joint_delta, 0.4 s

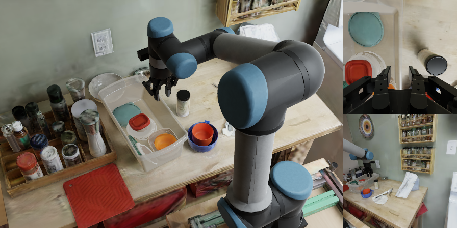R joints -173 -81 112 -120 -90 -1, 481 197 152, -1 0 -100, 15 -99 0, 33. Camera -400 508 1201, 58 -23 -78, -36 -93 0

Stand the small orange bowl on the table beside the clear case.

R500493496509500500501
